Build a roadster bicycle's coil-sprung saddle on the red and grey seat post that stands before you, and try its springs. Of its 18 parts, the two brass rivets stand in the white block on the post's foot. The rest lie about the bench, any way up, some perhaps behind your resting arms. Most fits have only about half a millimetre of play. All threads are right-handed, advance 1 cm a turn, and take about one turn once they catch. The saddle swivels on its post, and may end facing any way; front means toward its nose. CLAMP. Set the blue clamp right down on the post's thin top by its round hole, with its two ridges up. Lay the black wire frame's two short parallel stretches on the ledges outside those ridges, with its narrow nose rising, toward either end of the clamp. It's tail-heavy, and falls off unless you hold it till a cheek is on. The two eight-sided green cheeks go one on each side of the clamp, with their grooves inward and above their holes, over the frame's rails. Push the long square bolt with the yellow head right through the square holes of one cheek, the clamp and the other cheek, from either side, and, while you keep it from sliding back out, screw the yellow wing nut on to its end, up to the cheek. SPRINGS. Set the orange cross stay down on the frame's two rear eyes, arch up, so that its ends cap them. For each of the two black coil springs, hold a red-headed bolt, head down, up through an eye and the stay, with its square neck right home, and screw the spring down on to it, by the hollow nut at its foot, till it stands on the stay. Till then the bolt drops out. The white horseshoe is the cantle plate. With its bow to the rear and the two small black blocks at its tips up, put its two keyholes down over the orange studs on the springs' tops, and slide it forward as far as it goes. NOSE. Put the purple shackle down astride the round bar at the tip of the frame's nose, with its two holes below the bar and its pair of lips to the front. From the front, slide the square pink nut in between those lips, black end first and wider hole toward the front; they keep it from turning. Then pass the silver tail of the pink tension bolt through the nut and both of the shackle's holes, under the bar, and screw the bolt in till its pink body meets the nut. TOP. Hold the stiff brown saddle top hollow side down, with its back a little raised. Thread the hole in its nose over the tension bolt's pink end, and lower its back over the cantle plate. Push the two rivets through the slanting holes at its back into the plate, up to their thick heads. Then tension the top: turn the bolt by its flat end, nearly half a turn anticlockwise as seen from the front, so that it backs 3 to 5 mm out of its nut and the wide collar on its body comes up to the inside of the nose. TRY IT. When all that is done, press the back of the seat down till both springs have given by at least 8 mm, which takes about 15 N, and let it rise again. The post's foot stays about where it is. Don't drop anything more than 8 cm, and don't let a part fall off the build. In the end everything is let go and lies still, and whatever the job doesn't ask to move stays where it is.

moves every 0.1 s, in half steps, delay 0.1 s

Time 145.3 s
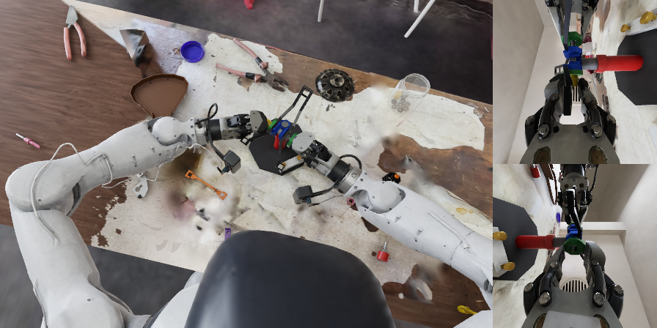C571 R530678325421499562499400497036e617632234 L514679338599498512501600503015e400644282

R490500508
R491500506
R491500506
R491500508
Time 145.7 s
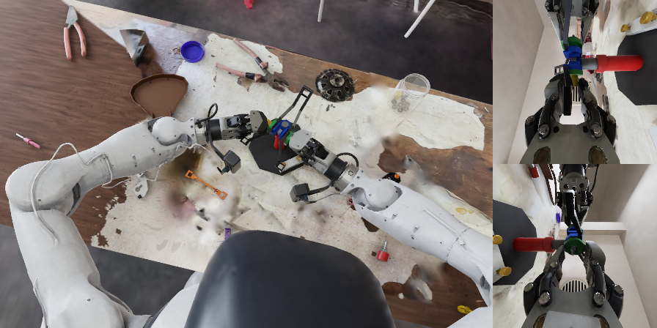C571 R529678327421499562499400497036e616632236 L514679338599498512501600503015e400644282

R493500508
R497500505
hold
R500500500
